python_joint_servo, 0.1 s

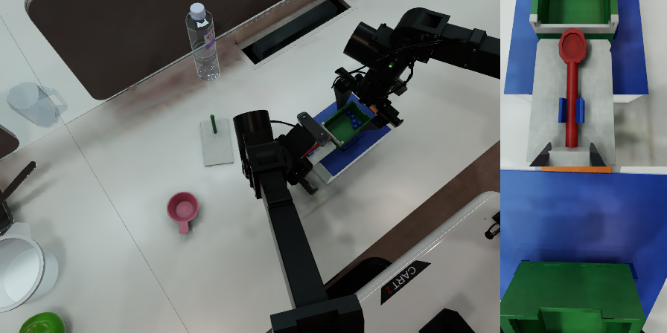R joints 21 120 112 -76 -11 108, 385 -114 111, -1 21 -98, -100 -7 0, 66. L joints -23 110 90 -47 34 58, 375 47 116, 5 -64 -77, -100 -7 0, 24. Camera 206 291 772, 30 -21 -93, -57 -82 0
right.servo_j([0.373, 2.089, 1.955, -1.328, -0.186, 1.888])
right.gripper.move(0.066)
left.servo_j([-0.394, 1.916, 1.566, -0.814, 0.590, 1.004])
left.gripper.move(0.024)

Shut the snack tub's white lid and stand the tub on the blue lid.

right.servo_j([0.373, 2.085, 1.957, -1.334, -0.174, 1.887])
right.gripper.move(0.052)
left.servo_j([-0.393, 1.910, 1.561, -0.813, 0.592, 1.006])
left.gripper.move(0.010)
